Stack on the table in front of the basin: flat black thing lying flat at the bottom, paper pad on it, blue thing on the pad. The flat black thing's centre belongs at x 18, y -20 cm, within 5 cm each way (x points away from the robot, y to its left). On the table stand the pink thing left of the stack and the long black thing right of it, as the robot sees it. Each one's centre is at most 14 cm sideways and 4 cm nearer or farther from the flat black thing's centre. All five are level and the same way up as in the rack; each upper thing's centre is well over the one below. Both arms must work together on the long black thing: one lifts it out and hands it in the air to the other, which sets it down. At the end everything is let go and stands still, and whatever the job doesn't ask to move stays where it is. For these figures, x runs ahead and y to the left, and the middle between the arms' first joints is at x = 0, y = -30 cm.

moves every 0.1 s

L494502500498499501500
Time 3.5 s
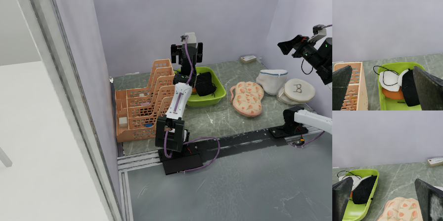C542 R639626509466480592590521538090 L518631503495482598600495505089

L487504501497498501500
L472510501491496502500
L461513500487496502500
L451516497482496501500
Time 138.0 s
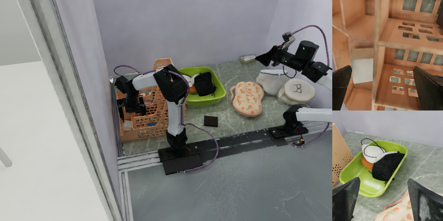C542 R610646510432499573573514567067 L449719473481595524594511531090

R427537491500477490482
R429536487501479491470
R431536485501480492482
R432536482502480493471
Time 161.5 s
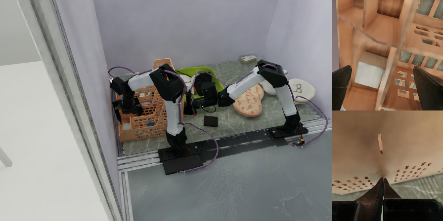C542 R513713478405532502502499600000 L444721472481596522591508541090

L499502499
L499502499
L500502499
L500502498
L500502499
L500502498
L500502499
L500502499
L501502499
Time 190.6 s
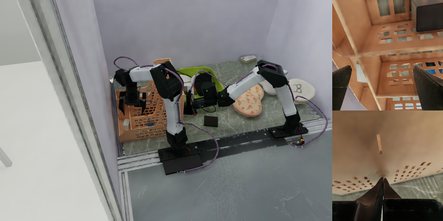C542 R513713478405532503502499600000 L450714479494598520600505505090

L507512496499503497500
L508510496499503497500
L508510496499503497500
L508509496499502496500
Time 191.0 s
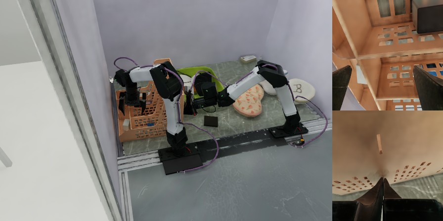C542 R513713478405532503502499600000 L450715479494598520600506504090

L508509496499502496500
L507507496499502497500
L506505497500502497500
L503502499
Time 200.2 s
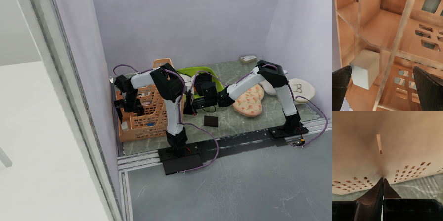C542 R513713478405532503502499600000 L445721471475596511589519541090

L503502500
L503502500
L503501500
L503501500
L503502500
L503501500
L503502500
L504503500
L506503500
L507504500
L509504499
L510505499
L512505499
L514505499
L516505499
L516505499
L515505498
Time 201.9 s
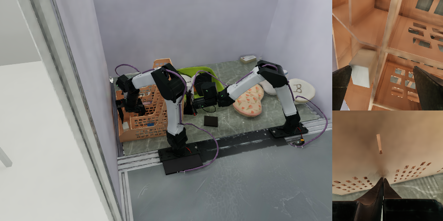C542 R513713478405532503502499600000 L446720472474596512590519540090

L514505498
L512505497
L512505497
L512505497
L512505497
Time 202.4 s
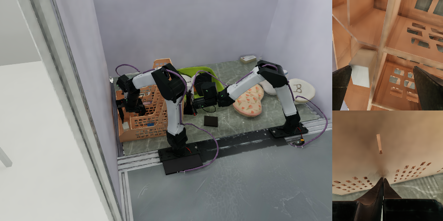C542 R513713478405532503502499600000 L447721472474596512590520540090

L512505497
L511504498
L510504497500499497500
L508504497500499496500
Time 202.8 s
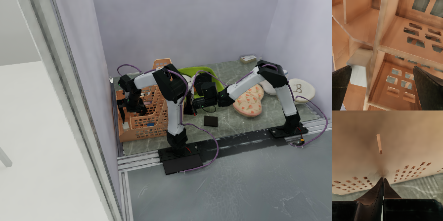C542 R513713478405532503502499600000 L448721472472595513589521541090

L507504497499500496500
L506504497499500496500
L506504497499500496500
L506504497499500496500
L506504496499500496500
L506504496499500496500
L506504497499500496500
L506504497499500496500
L506504497499500496500
L506504497499500496500
L505501497499500496500
L503499497499500496500
L500496497499500496500
L498494497499500496500
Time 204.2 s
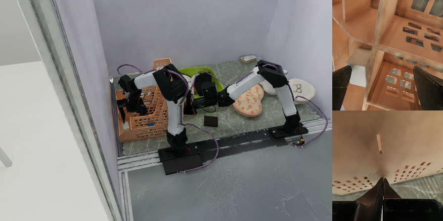C542 R513713478405532503502499600000 L448720472473595513589520541090

L493494496499500497500
L486495497
L481496497
L478497497
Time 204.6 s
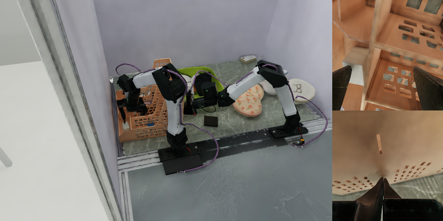C542 R513713478405532503502499600000 L449720472478597513590515542090

L478500496
L479503496498501503500
L480505495498501504500
L481507496498501504500
L483507496498501504500
L485507496498501504500
L488507497498501504500
L490507497498501504500
L491507497498501504500
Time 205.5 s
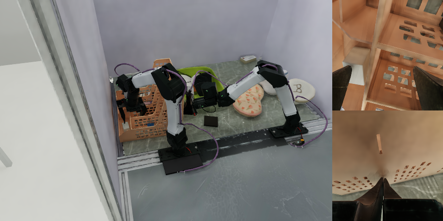C542 R513713478405532503502499600000 L449720472479597513590514542090

L492507497498501504500
L492507496498501504500
L493507496498501504500
L493507496498501503500
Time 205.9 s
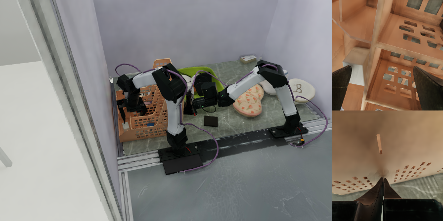C542 R513713478405532503502499600000 L449720472477596514590515542090

L493507496497501502500
L492505496497501502500
L492502496497500502500
L493499495497500502500
L493497495497501502500
L495496496498501502500
L498496496498501502500
L499496496498500502500
L499497495498500502500
L499497495498500502500
L498497495498500502500
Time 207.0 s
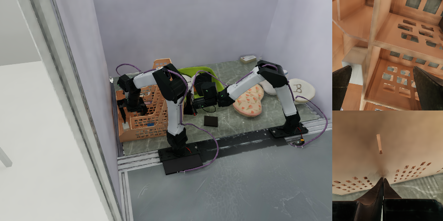C542 R513713478405532503502499600000 L449720472477596514590515542090

L497497495498500502500
L497497496498500502500
L497497496498500502500
L497497496498500502500
L497497496498500502500
L496497497498500502500
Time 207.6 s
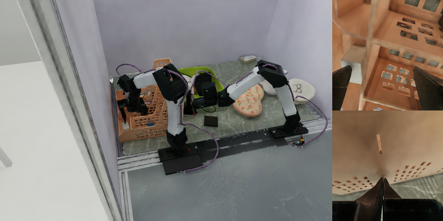C542 R513713478405532503502499600000 L450720472478597513590515542090

L496497497
L495497498
L495497500
L494497502501501503500
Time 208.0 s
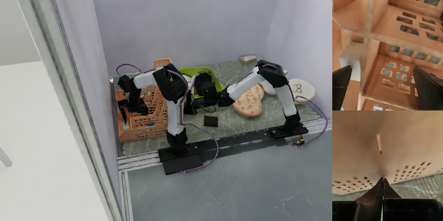C542 R513713478405532503502499600000 L451720470479597510590515542090

L493497503501501503500
L493497504502501503500
L494497504502501503500
L494495505502501503500
L493493506502501502500
L491491507502501502500
L489489508502500502500
L485490507502500502500
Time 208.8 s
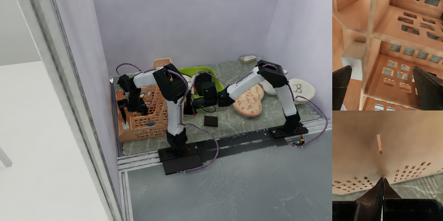C542 R513713478405532503502499600000 L450719471478597511590516541090

L484492506
L487496504
L487500501
L487501501
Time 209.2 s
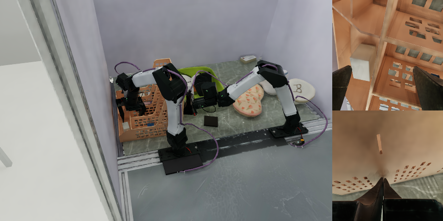C542 R513713478405532503502499600000 L447718471477597511590517541090

L487501501
L488501503
L489502503
L490502504
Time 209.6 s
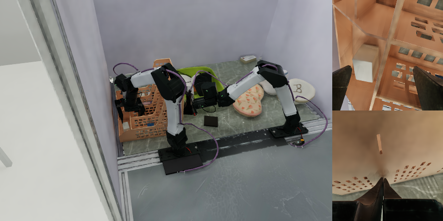C542 R513713478405532503502499600000 L446719470477597510590517541090

L491501505
L491500506
L491500506
L491500506
L491500506
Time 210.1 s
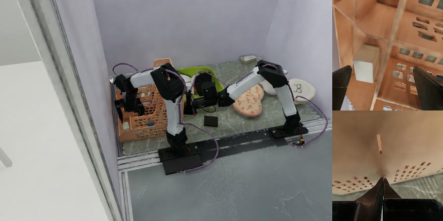C542 R513713478405532503502499600000 L446719470478597510590517541090

L492499506
L494498505
L496498504
L499499502
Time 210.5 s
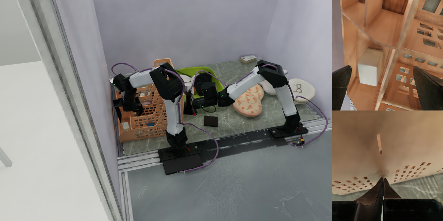C542 R513713478405532503502499600000 L444719471476596511589517541090

hold
hold
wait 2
L501503499
L501506498
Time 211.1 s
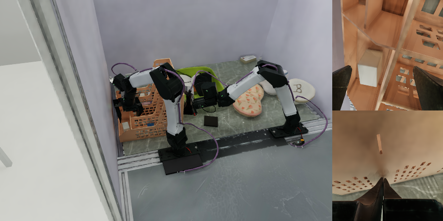C542 R513713478405532503502499600000 L444719472476596512590517541090

L502508497
L503511496
L506512495
L509512494
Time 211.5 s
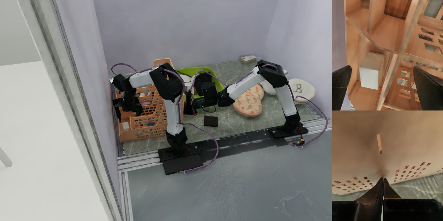C542 R513713478405532503502499600000 L443719472475596513589518541090

L510511494
L511509495
L512508496
L512506497
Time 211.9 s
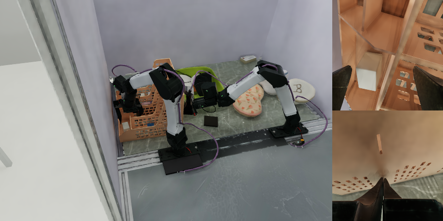C542 R513713478405532503502499600000 L444721472476596512589517541090

L512505497
L512504497
L511503498
L511502498
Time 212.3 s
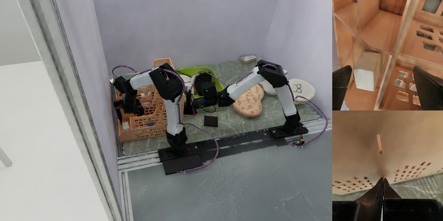C542 R513713478405532503502499600000 L445722471476596512590517541090

L510501499
L509501499
L509501499
L509501498
L508500498
